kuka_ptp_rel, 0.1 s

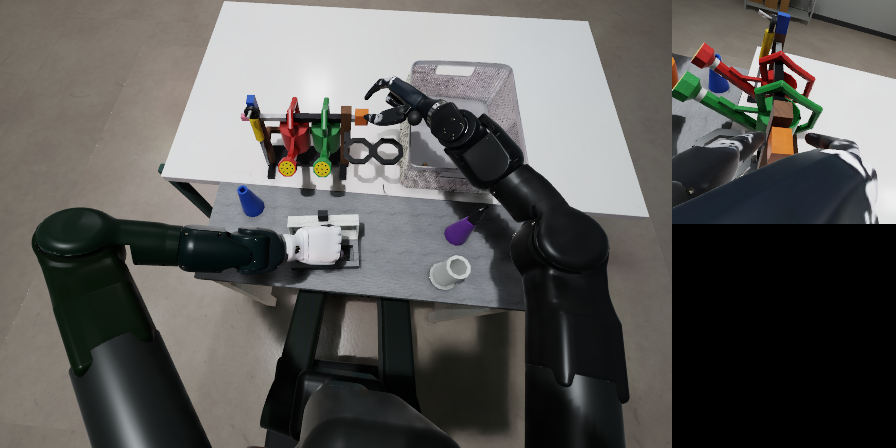R joints -88 -19 79 48 47 11 8, 637 58 222, 4 87 -49, 97 8 22, 37, tips -15 78 174, -17 137 183, -23 96 122, -42 99 120, -60 102 115. L joints -70 54 -93 -29 48 4 -14, 360 117 51, 31 4 -95, 12 -99 -1, 40, tips -4 93 170, -6 150 180, 4 105 117, 24 109 118, 42 111 116. Camera 171 60 717, 36 6 -93, 13 -99 -1

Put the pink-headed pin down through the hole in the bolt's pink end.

R: GRIP(44.0)
L: PTP_REL {A1 0.06, A2 -0.02, A3 -0.01, A4 0.15, A5 -0.02, A6 0.00, A7 0.05}
L: GRIP(34.9)
